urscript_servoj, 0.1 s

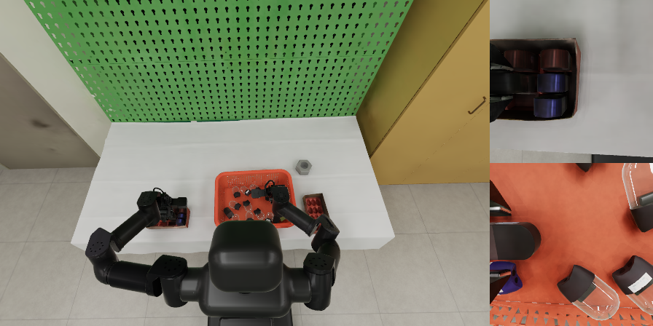R joints -40 -26 65 -82 35 44 62, 525 -140 29, 28 2 -96, 96 6 28, 53. L joints -51 79 -76 -107 -3 30 -66, 384 424 112, 0 -1 -100, -100 -3 0, 22. Camera -89 -21 1403, 53 3 -85, 1 -100 -2
servoj([-0.6900, -0.4489, 1.1426, -1.4389, 0.6048, 0.7757, 1.0845]) # right
rq_move(126) # right
servoj([-0.8967, 1.3761, -1.3296, -1.8688, -0.0521, 0.5158, -1.1532]) # left
rq_move(201) # left

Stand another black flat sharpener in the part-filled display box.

servoj([-0.6908, -0.4480, 1.1422, -1.4379, 0.6027, 0.7719, 1.0843]) # right
rq_move(125) # right
servoj([-0.8947, 1.3711, -1.3357, -1.8782, -0.0804, 0.5406, -1.1510]) # left
rq_move(255) # left
